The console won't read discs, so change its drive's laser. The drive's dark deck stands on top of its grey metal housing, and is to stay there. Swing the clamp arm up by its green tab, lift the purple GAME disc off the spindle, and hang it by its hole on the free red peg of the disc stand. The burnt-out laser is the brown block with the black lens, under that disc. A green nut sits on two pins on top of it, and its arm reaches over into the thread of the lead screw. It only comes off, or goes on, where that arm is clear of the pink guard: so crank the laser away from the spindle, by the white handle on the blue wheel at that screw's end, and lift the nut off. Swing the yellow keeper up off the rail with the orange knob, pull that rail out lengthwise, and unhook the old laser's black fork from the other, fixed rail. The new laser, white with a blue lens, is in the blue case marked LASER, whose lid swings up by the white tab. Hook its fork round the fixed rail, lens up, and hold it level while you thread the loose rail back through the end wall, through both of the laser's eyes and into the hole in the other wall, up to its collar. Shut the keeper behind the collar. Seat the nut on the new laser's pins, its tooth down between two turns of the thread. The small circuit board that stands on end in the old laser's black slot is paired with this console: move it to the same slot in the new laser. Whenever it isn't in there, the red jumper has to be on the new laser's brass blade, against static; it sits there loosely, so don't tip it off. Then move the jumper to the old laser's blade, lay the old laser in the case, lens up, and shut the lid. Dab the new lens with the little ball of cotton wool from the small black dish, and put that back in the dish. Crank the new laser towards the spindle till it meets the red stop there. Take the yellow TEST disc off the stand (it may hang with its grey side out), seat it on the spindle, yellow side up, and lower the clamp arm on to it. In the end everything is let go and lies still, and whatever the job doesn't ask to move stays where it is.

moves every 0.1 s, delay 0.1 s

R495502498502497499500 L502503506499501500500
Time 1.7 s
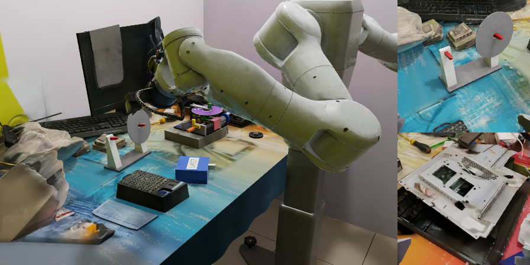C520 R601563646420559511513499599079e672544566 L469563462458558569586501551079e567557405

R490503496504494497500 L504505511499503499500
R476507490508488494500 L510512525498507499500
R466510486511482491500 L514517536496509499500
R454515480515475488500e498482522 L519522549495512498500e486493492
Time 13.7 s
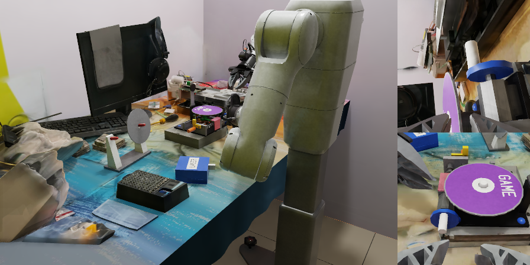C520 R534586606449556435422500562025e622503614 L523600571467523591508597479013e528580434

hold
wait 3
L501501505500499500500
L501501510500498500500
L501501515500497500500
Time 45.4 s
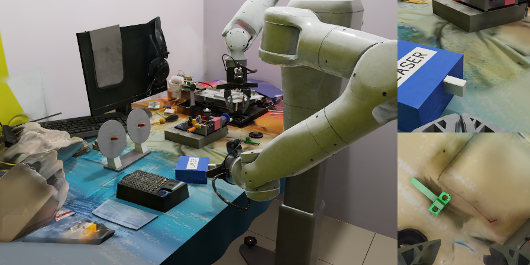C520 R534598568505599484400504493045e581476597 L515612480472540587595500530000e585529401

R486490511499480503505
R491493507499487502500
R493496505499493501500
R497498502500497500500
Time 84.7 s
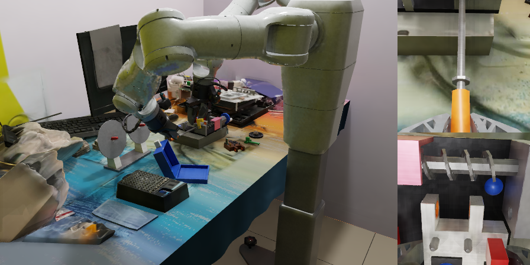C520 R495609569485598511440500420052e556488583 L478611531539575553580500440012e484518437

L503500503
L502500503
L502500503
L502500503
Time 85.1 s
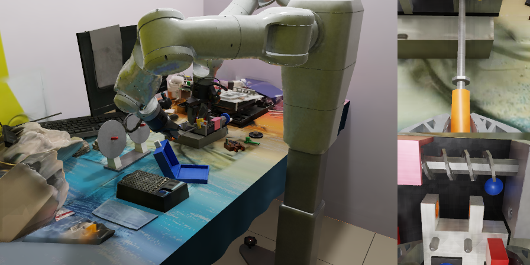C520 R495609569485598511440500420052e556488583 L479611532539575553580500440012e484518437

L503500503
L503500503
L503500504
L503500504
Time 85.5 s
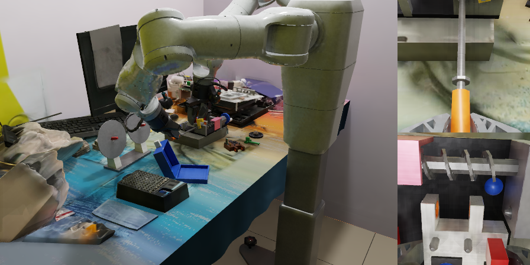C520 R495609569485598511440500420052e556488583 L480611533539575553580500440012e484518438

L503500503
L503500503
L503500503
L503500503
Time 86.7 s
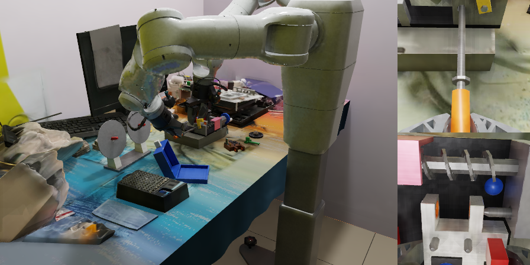C520 R495609569485598511440500420052e556488583 L482610535539575553580500440012e483518439

L503501503
L503500503
L503500503
L502500503
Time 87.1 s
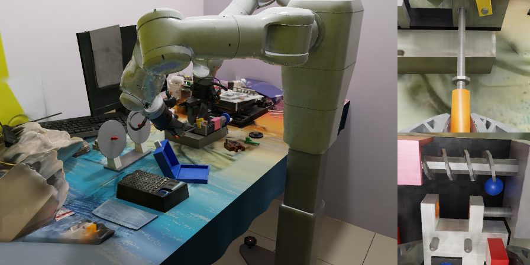C520 R495609569485598511440500420052e556488583 L482611536539575553580500440012e483518440

L502500502
hold
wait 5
L502501503
L504501505
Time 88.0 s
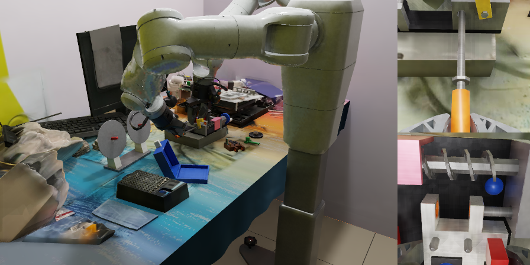C520 R495609569485598511440500420052e556488583 L483611537539575553580500440012e483518441

L505500507
L506500507
L504500505
L504500505
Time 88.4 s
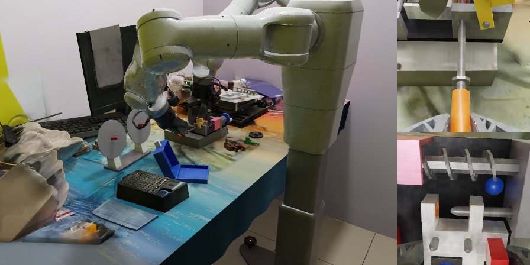C520 R495609569485598511440500420052e556488583 L485611540539575553580500440012e482519442

L505500506
L504500505
L504500505
L505500506
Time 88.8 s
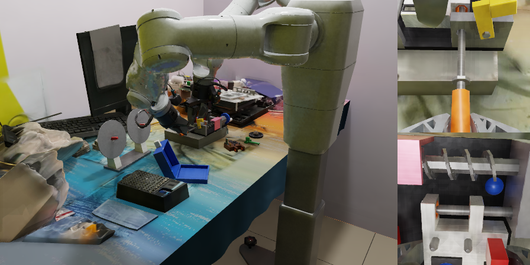C520 R495609569485598511440500420052e556488583 L486611542539575553580500440012e482519443

L504500505
L504500505
L505500506
L504500505
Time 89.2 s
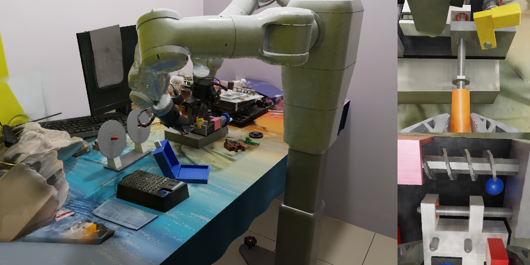C520 R495609569485598511440500420052e556488583 L488611544539575553580500440012e482519445

L504500505
L505500507
L504500505
L503500504
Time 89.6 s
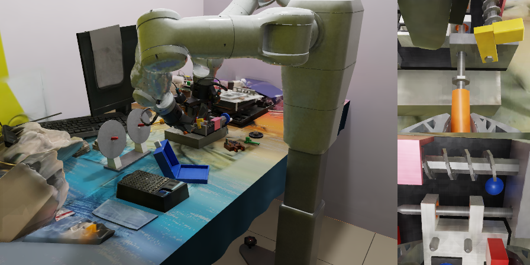C520 R495609569485598511440500420052e556488583 L490611546539575553580500440012e481519446

L503500504
L503500503
hold
hold
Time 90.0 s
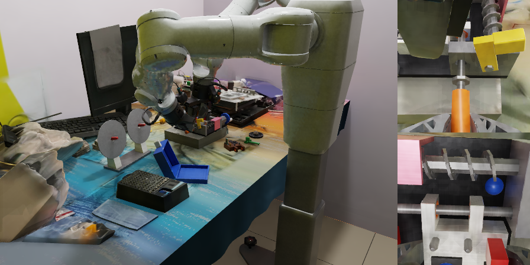C520 R495609569485598511440500420052e556488583 L491611547539575553580500440012e481519447

hold
R500500500500500500514 L500500501
R500500500500500500507
R500500500500500500505 L501500501
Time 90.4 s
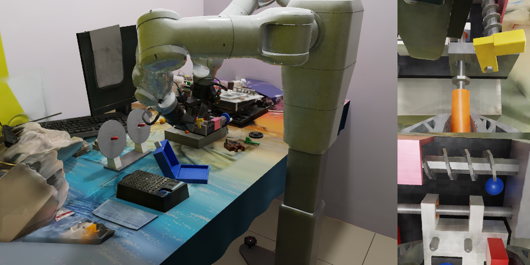C520 R495609569485598511440500420056e556488583 L491611548539575553580500440012e481519447

L501500502
L502500503
L502500503
L502500502
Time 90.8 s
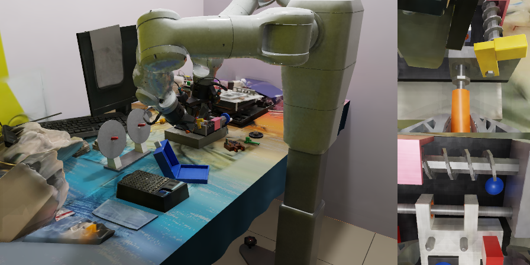C520 R495609569485598511440500420059e556488583 L491611548539575553580500440012e481519448

L502500502
L502500502
L502500502
L502500502
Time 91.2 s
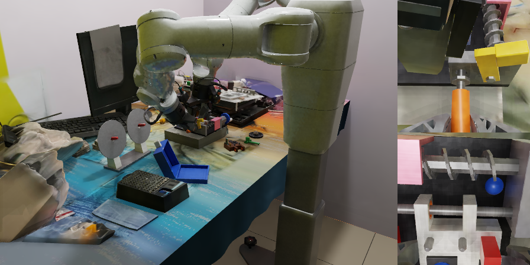C520 R495609569485598511440500420059e556488583 L492611549539575553580500440012e481519449

L502500502
L502500503
L502500503
L502500502
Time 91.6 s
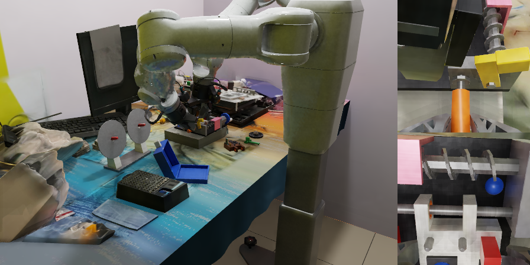C520 R495609569485598511440500420059e556488583 L493611550539575553580500440012e481519449

L501500502
L500500500
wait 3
L500500500500500500514
L500500500500500500511
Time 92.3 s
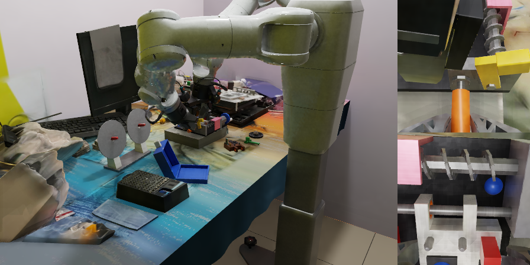C520 R495609569485598511440500420059e556488583 L493611550539575553580500440012e480519450

L500500500500500500509
hold
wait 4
L498496497
L495492494
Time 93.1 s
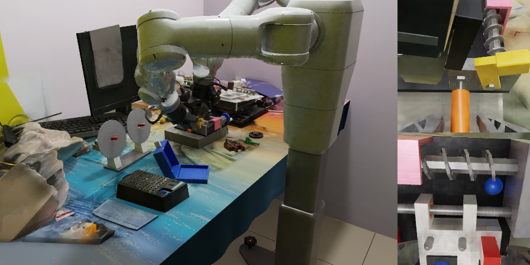C520 R495609569485598511440500420059e556488583 L493610550539575553580500440022e481519449

R501495500 L496485491501499499500
R502490500 L498482490502499499500
R504479500 L512479491505498497478
R506472500 L524477493508496495478
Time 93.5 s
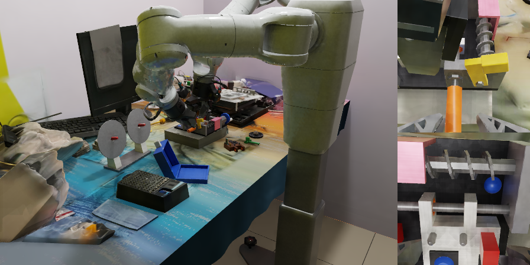C520 R496606569485598511440500420059e557486584 L493605547540573555581500441016e482517443

R512468506 L530479495509497493490
R518468511 L529481497509497494500
R519472514 L522493502505498496500
R518477514 L519502507503499497500
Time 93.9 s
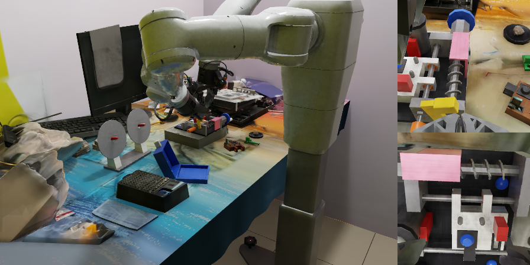C520 R501595571485598510440499420059e565478586 L503597546542563565584500446000e485518434

R513485511 L511507509
R509490508 L508507507
R505495504 L503504504
R502498502
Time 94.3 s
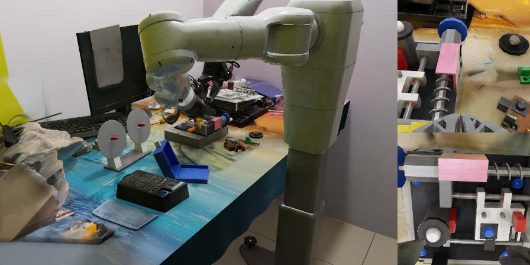C520 R506589574485598511440499420059e572473588 L508599549543561567584500446000e484519436

hold
hold
hold
hold
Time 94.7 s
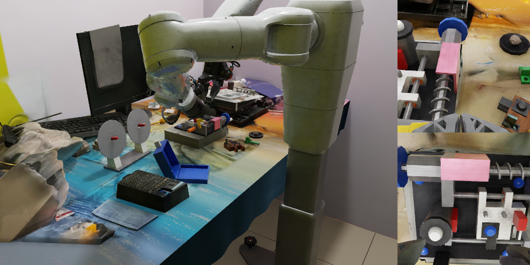C520 R506589575485598511440499420059e572473588 L508599549543561567584500446000e484520437

hold
L496500503
L492500505
L489498508
L488496509
L487496510
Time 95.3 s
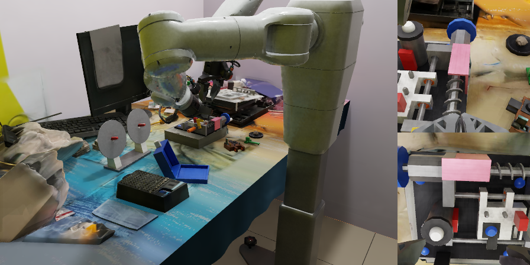C520 R506589575485598511440499420059e572473588 L505599551543561566584499446000e483519439

L485498510
L485502510
L485505510
L489507507
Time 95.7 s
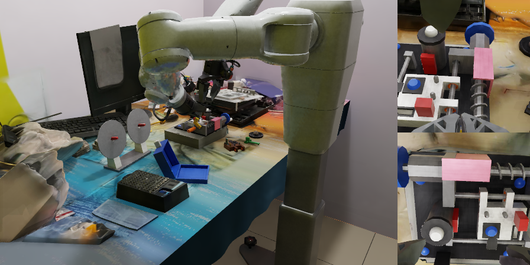C520 R506589575485598511440499420059e572473588 L499599555543561567584500446000e482519443

L492508505
L496505502
L498503500
hold
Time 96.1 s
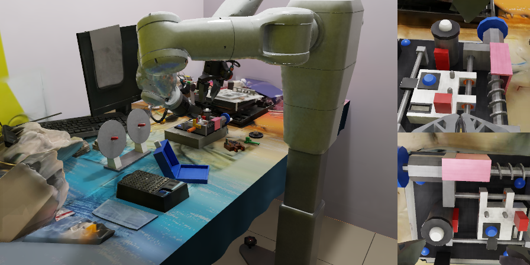C520 R506589575485598511440499420059e572473588 L497601557543561567584500446000e481520446

hold
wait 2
R502500502498502500500 L502495497
R504499504496505500500 L504490495
R507497508491511499500 L509485495498501501500
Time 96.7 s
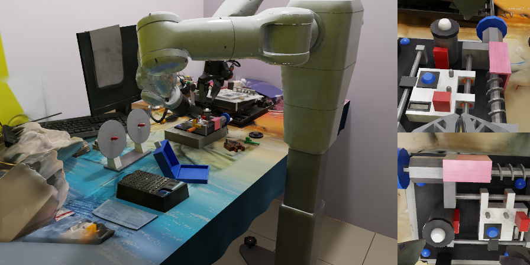C520 R507589575485598509438498421059e574473589 L497600557543561567584500446000e481520445

R510496511486515498500 L514484494497501502500
R513494519482521499500 L527491496492503505500
R516494522478525498500 L537499498487503507500
R518494524476527498500 L553503500483505509500
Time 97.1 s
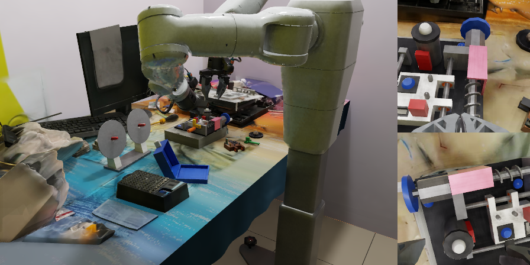C520 R512587579489599490421485440059e582476597 L504597554540570559584498446000e482516446

R518495525476528498500 L559506500480506511500
R520498525476528497500 L563508501480507511526
R519499525476528497500 L560511502481507511526
R519500525476528497500 L550518504486506507519
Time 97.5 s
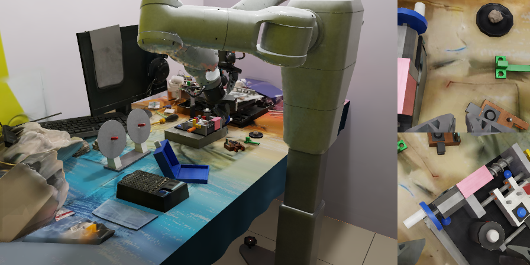C520 R520585588483591462405475482059e597483607 L526601555531589534581493442015e480512464

R520501525476528497500 L541523507491504504500
R520503525476527497467 L526527508496501503500e510505541
R520504525476527497467 L520526508e509502532
R518504524479525497479 L507520504
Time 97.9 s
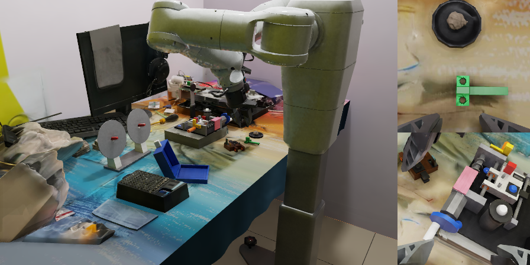C520 R528584598466572440407483533030e611493612 L542612558527594523579492439026e482515484

R517504521481523497500 L504513503
R513504517485518498500 L503506501
R512504514488514498500 L501503500e503492506
R508503509492510499500 Le503489505
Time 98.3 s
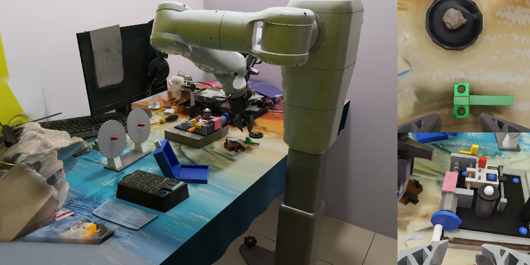C520 R532584604453560436417495556026e619500614 L543615559527594522579491439026e484516488

R505503506495506499500 L497500500
R502502503497503499500 L498499500
R501501502
hold
